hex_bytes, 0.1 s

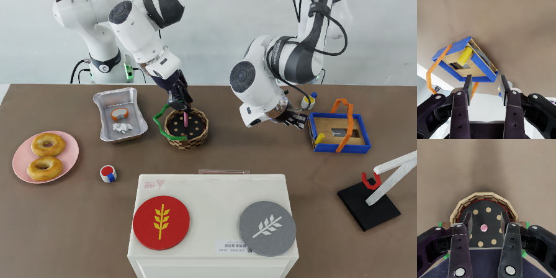R -41 749 685, 45 89 -3, -6 0 -100, 40. L 288 768 634, 57 78 25, -73 35 58, 40. Camera 887, 2 80 59, 100 -3 0

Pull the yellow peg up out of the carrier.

8067FE7F07FE7FF7F28AE7FB7FD87390979398A8B8
